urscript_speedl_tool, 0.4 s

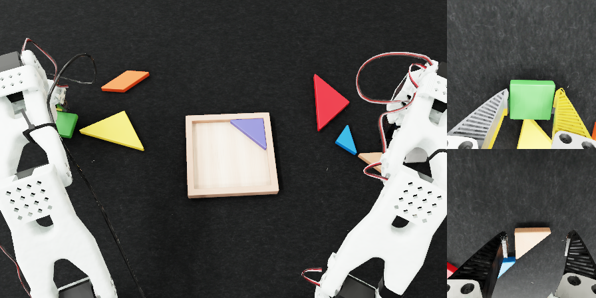R 241 513 240, -3 100 -3, 9 -3 -100, 41. L -213 514 283, -3 100 6, 16 -5 99, 32. Camera 540, 3 90 43, 100 -3 0

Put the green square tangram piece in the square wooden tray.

speedl(in_tool([0.000, 0.000, 0.000, 0.00, 0.00, 0.00]), a=5) # right
rq_move(163) # right
speedl(in_tool([-0.001, -0.003, -0.011, -0.01, 0.00, 0.00]), a=5) # left
rq_move(184) # left
